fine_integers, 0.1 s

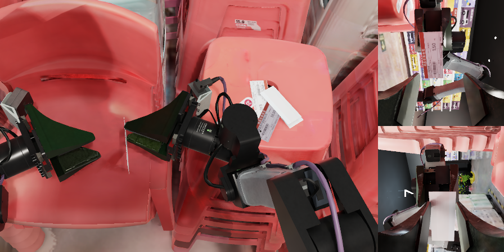R 386 43 187, 38 92 -1, -5 1 -100, 36. L 348 118 204, 45 -89 0, 2 1 100, 62. Camera 2 -1 928, 47 -6 -88, -3 -100 6
38566,4316,18690,-15499,3515,-2660,3590,34825,11838,20428,15372,3867,3527,6210

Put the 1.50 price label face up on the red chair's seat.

38547,4330,19884,-15323,3313,-2844,2918,34777,11791,20420,15383,3841,3507,6164
